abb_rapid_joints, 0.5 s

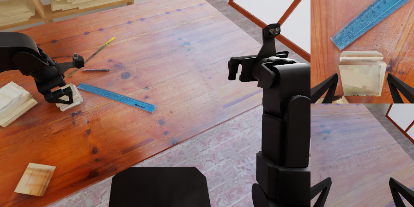R joints -7 13 -2 -120 -5 1 71, 552 -274 109, 84 -10 -54, -1 -99 16, 99. L joints 81 -65 -104 104 74 -14 -67, 479 325 48, 1 0 -100, -83 -56 -1, 83. Torso joints 80. Base. Camera 216 25 433, 49 0 -87, -1 -100 0
T_ROB_R: MoveAbsJ [-7.4,13.4,-2.5,-120.1,-5.1,0.6,70.5], vmax, fine, tool0;
T_ROB_R: g_MoveTo 99.5;
T_ROB_L: MoveAbsJ [80.7,-64.9,-104.5,103.6,74.2,-13.8,-67.4], vmax, fine, tool0;
T_ROB_L: g_MoveTo 82.8;
Set_torso [80.0];
Set_base [0.0,0.0,0.0];

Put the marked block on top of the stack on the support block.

T_ROB_R: g_MoveTo 99.3;
T_ROB_L: MoveAbsJ [84.0,-69.2,-103.8,109.4,75.1,-16.8,-71.9], vmax, fine, tool0;
T_ROB_L: g_MoveTo 92.0;
Set_base [0.0,0.0,-0.1];
